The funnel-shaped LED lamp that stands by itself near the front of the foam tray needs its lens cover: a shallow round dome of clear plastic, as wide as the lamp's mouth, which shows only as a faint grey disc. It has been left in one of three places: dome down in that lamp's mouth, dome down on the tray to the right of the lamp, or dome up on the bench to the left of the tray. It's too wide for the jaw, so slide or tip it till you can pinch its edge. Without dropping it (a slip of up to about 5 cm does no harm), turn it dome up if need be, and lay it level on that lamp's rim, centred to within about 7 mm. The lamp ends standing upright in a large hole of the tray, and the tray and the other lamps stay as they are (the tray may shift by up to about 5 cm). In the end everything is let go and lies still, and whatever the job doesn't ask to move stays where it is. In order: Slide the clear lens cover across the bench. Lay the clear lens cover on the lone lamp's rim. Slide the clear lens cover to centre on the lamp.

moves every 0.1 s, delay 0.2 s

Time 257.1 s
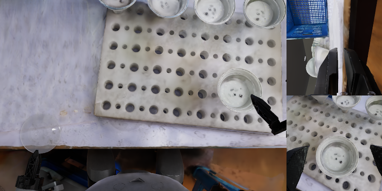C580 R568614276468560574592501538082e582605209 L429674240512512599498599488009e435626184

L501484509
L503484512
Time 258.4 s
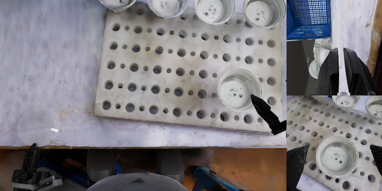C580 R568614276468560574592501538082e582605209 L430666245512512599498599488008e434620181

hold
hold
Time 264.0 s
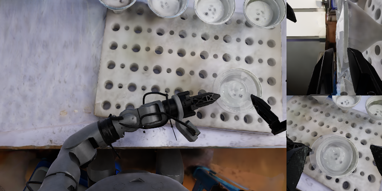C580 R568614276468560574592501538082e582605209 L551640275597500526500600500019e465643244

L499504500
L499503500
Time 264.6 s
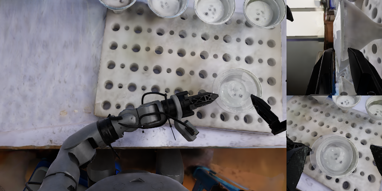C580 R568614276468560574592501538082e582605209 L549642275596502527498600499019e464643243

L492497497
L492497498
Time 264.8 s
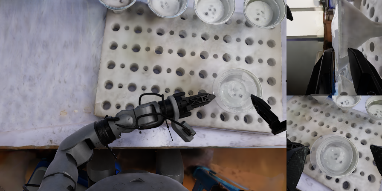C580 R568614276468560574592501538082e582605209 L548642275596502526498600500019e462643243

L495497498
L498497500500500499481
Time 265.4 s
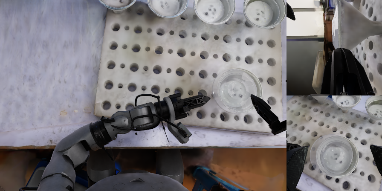C580 R568614276468560574592501538082e582605209 L546642274596502526498600500000e460644242

L499497501
L499498501
L500498501
L500498500
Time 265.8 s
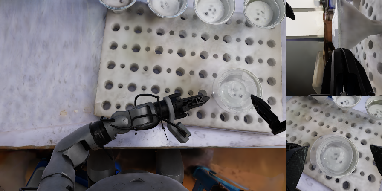C580 R568614276468560574592501538082e582605209 L546642274596502526498600500000e460644242

hold
hold
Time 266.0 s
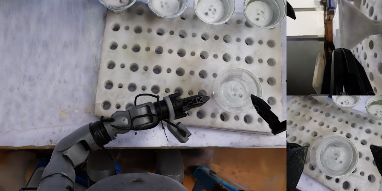C580 R568614276468560574592501538082e582605209 L546641274596501526499600500000e460644242

hold
L505499502
L509499503
L509501503
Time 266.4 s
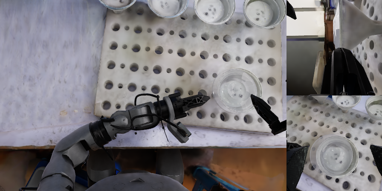C580 R568614276468560574592501538082e582605209 L546641274597501526499600500000e461643243

L507503503
L507503503
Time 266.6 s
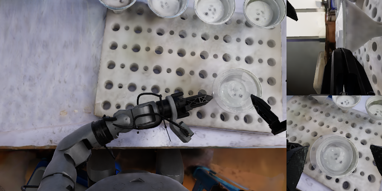C580 R568614276468560574592501538082e582605209 L548640275597501526499600500000e462643243

L509502502
L507503502
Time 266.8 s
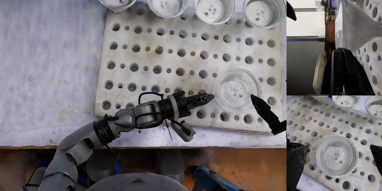C580 R568614276468560574592501538082e582605209 L549641275597501526499600500000e463643243

L507503502
L507503502
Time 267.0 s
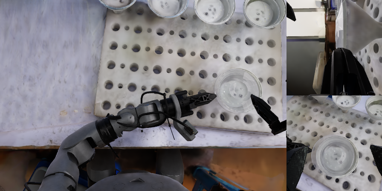C580 R568614276468560574592501538082e582605209 L551640276597501526499600500000e464643244

L507502501
L504502501
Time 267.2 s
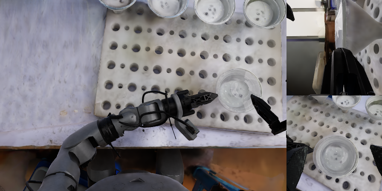C580 R568614276468560574592501538082e582605209 L552641276597501526499600500000e465642244

L502502500
L501502500
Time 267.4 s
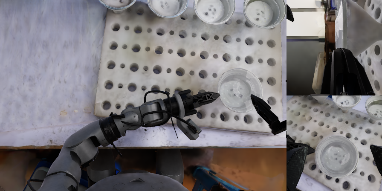C580 R568614276468560574592501538082e582605209 L552641276597501526499600500000e466642245

L501502499
L501502499
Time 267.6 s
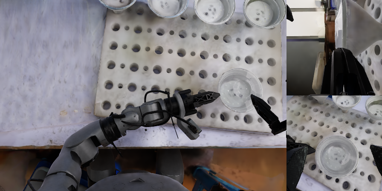C580 R568614276468560574592501538082e582605209 L552641276597501526499600500000e466642245

hold
hold
hold
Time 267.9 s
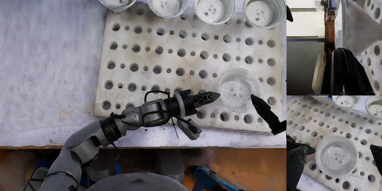C580 R568614276468560574592501538082e582605209 L552641276597501526499600500000e466642245

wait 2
L491500498
L483500496
L476492493500501499525
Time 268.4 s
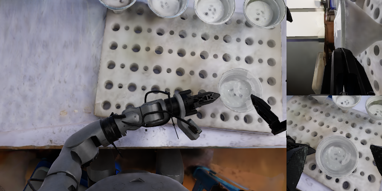C580 R568614276468560574592501538082e582605209 L552642276597502526499600500000e465642244

L473485494500501499525
L471480494499501498540
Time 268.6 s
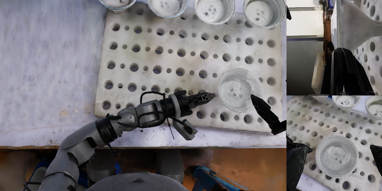C580 R568614276468560574592501538082e582605209 L549642276596502527498600500003e463643244

L472479494499501498529
L482484495499501498517
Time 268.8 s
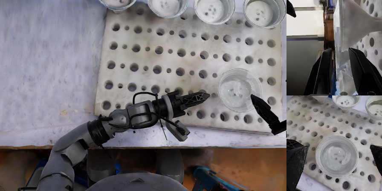C580 R568614276468560574592501538082e582605209 L542640275596502527497600500033e457643242

L492490497
L498495498
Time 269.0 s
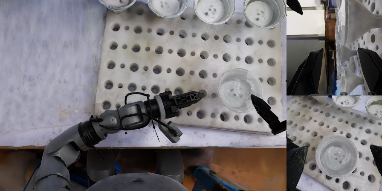C580 R568614276468560574592501538082e582605209 L538637274596502526498600500050e454643242

L498499500
hold
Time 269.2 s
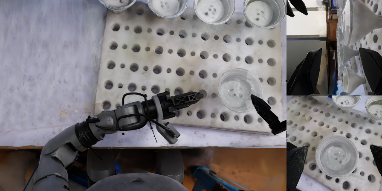C580 R568614276468560574592501538082e582605209 L538636274597501526499600500050e453643241

hold
hold
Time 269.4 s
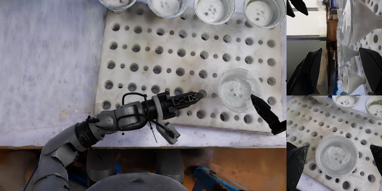C580 R568614276468560574592501538082e582605209 L538636274597501526499600500050e453643241

hold
hold
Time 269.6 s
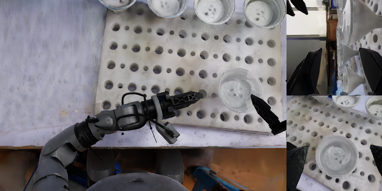C580 R568614276468560574592501538082e582605209 L538636274597501526499600499050e453643241

hold
hold
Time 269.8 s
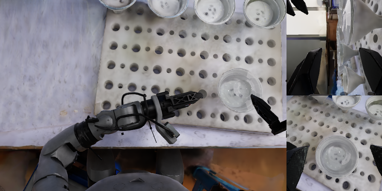C580 R568614276468560574592501538082e582605209 L538636274597501526499600499050e453643241

hold
hold
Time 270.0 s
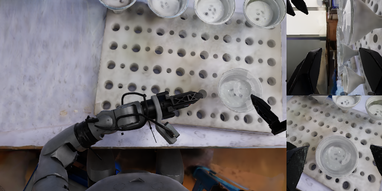C580 R568614276468560574592501538082e582605209 L538636274597501526499600499050e453643241

hold
hold
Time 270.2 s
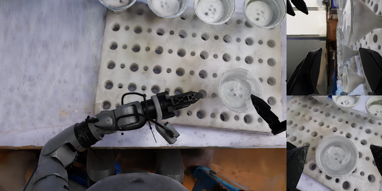C580 R568614276468560574592501538082e582605209 L538636274597501526499600499050e453643241

hold
hold
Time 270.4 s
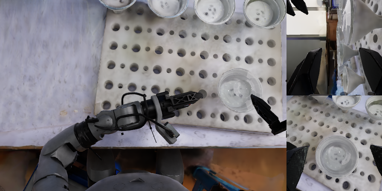C580 R568614276468560574592501538082e582605209 L538636274597501526499600499050e453643241

hold
hold
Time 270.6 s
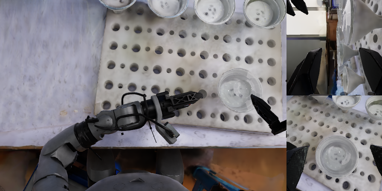C580 R568614276468560574592501538082e582605209 L538636274597501526499600499050e453643241

hold
hold
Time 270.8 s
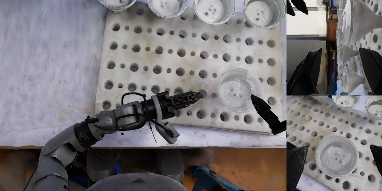C580 R568614276468560574592501538082e582605209 L538636274597501526499600499050e453643241

done
